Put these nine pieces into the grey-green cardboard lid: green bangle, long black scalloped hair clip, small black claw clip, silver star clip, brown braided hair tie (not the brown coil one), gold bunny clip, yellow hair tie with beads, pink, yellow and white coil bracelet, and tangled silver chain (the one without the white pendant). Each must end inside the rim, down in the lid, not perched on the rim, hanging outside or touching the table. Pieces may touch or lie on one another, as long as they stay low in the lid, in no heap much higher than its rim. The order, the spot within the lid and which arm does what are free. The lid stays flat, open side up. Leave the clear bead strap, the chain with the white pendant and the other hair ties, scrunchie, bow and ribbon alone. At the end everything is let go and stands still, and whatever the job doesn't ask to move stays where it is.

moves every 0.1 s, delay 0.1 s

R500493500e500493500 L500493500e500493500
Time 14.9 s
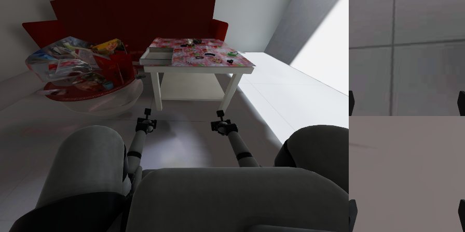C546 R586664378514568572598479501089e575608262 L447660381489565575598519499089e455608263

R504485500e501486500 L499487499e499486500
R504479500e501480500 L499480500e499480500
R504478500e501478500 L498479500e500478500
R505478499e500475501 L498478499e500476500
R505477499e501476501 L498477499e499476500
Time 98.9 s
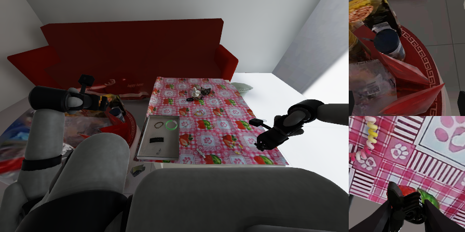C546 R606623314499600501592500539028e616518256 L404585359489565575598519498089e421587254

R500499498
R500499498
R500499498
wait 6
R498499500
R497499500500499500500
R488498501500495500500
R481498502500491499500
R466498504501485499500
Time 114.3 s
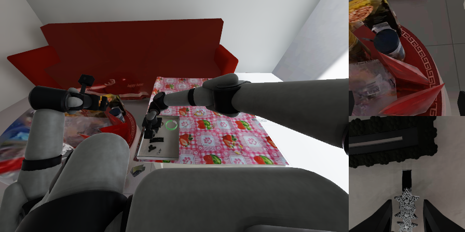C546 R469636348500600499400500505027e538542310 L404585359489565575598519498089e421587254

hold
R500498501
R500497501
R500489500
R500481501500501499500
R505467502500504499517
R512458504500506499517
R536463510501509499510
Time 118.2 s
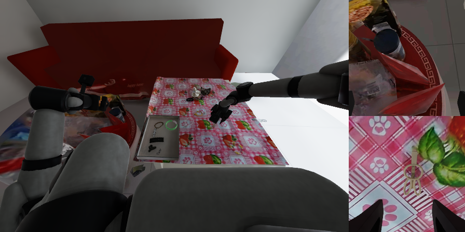C546 R567628362500600500426501568043e593526295 L404585359489565575598519498089e421587254

R490516496500503500500
R490521495
R492522495
R495517497
R499512499
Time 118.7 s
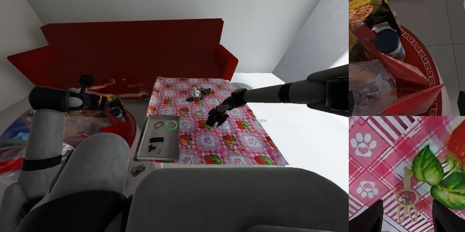C546 R564636361500600500429500570043e593530297 L404585359489565575598519498089e421587254

R499507500
R498504500
R499501501500501500494
R499501500500501500494
R499502499499501500489
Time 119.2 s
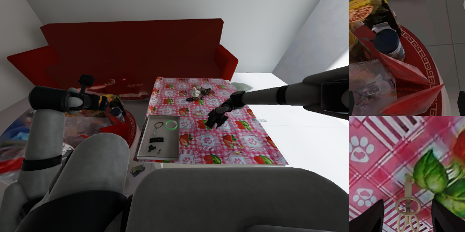C546 R564638361500600500429500570039e592532297 L404585359489565575598519498089e421587254

R500502499499500499489
R500502499499500499489
R499501498500500500489
R499501498500500500489
R499501497499500499489
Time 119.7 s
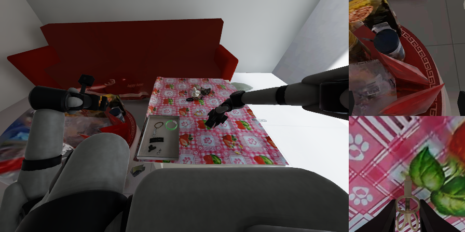C546 R564638362499600500429500570020e592532298 L404585359489565575598519498089e421587254

R499502497499500499490
R500501498499500499494
R500501498499500500494
R499486497499500500494
R500471498500501499504
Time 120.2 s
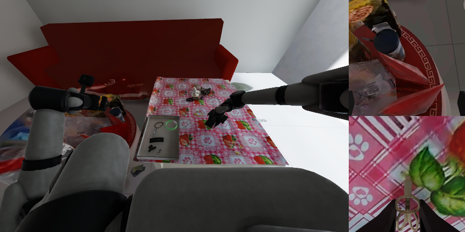C546 R564638361499600500429500570019e592531297 L404585359489565575598519498089e421587254

R500462498
R501457503
R502474500
R501490499
R499498498
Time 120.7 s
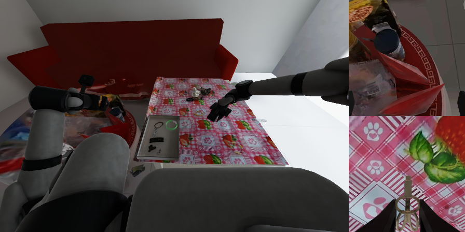C546 R565624362500600501429499571019e594523294 L404585359489565575598519498089e421587254

R499501497
R499501496
R499501497
R499500497
R499500497
R499500497
R499500497
R499500497
R498500497
R499500498
hold
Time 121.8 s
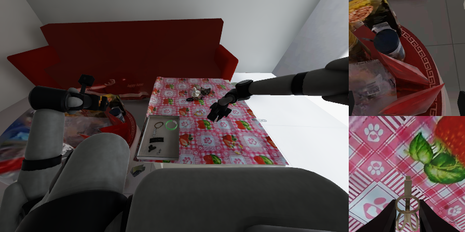C546 R564624361500600501429500571019e594523294 L404585359489565575598519498089e421587254

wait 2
R498499500
R497499500
R491498499
R483498498
R467497495499500501500
R457496495500501501500
R444494494500501500500
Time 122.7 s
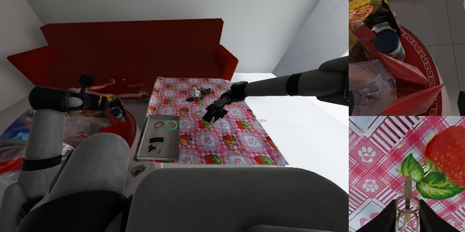C546 R556625359500600499431501572019e592523295 L404585359489565575598519498089e421587254

R436494493500501500500
R429494491500501500500
R426493491500502500500
R424493491e470511520
R423492491501501501500e466514520
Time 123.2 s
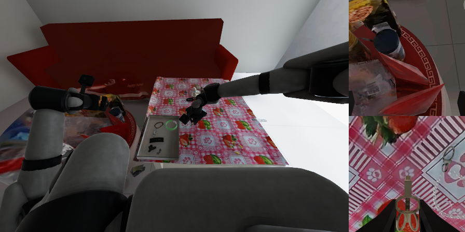C546 R526623355501600498434502575019e580525302 L404585359489565575598519498089e421587254

R424494490
R426498486499501500500
R428502490
R431507491500501501500
R455524492
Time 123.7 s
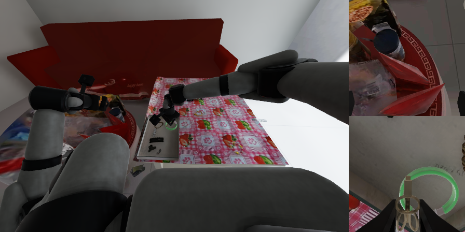C546 R490621351501600499437501577019e561532310 L404585359489565575598519498089e421587254

R474536495
R493533500
R499526501
R498512502502500501514
R497504503502500501514
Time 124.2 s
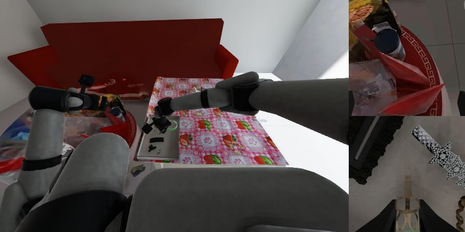C546 R482635348501600497438503578021e551542312 L404585359489565575598519498089e421587254

R498500502501500501510
R498499503
R499498504
R499498504
R499498504
R499498504
R499498504
R499499503
R499499502
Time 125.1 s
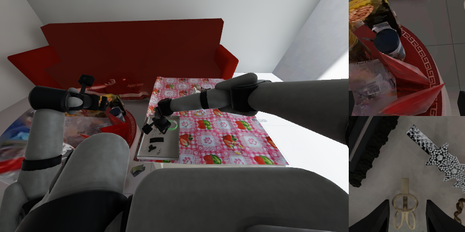C546 R482636348501600498438502578031e551543312 L404585359489565575598519498089e421587254

hold
R498498500
R498498500
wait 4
R500498500
R500496500
R500487500
R500479499
R507464505500503500540
R517455509500506499540
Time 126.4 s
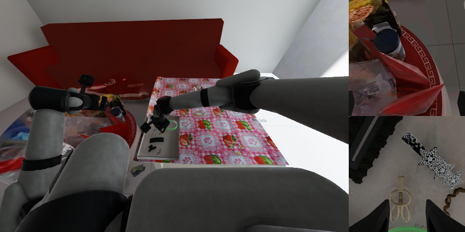C546 R480630348499600499436500577038e552540312 L404585359489565575598519498089e421587254

R539466525500508499529
R556481536500509499510
R571497542499512498500
R574503542498512498500
R570504541498511499500
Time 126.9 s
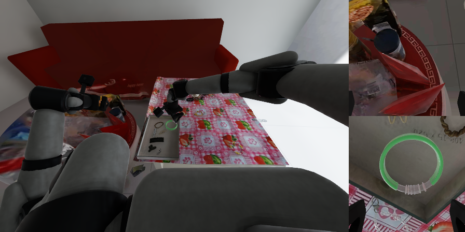C546 R501619363500600501447499585074e563532310 L404585359489565575598519498089e421587254

R568504540499511500500
R567508539499511499500
R566511537498511499500
R556515530498510500500e505519502
R547517525498508500500e500520504
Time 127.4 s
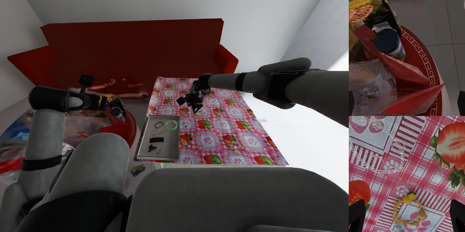C546 R532621385500600502463499593074e570535310 L404585359489565575598519498089e421587254

R533517515498505500500
R523514508498504500500
R507506503
R501502502
hold
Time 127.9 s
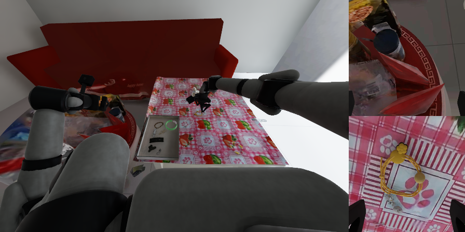C546 R546627393500600501470499595074e569541311 L404585359489565575598519498089e421587254

R501500498
R501501497
R501500497
R501500497
R501500497
R502500498
R501500498
R501500497
R501500497
R501500497
R501500498
R501500498
R501500497
R501500497
R502500498
R501500498
R501500497
R501500497
R502500498
R501500498
R501500498
R501500497
R501500497
R502500498
R501501498
R501502497
R500505495
R500507495
R499513494
